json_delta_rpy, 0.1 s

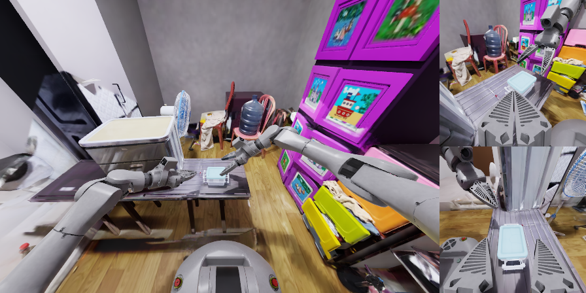R 572 14 136, 5 74 -67, 100 -8 -1, 118. L 513 170 140, 61 -60 -53, -70 -71 0, 0. Base. Camera 46 27 658, 81 0 -58, 0 -100 -1

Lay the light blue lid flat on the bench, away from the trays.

{"right": {"position": {"x": 0.0, "y": 1.3, "z": 0.8}, "rotation": {"roll": -0.2, "pitch": -0.1, "yaw": 0.4}, "grip": 1.00}}
